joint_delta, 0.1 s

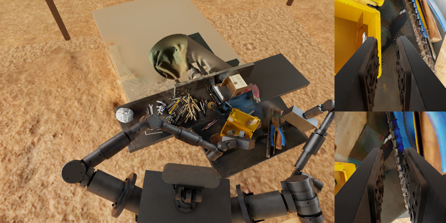R joints 122 -76 -46 -83 29 127 10, 485 -556 142, 11 24 -96, -39 -88 -27, 12. L joints -15 118 11 -55 -43 34 -130, 400 -356 101, 47 -62 -63, -37 -78 50, 12. Camera -171 41 1240, 53 6 -85, 11 -99 0

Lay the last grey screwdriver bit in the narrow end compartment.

R500502500499499500500499 L490490488470513526481499
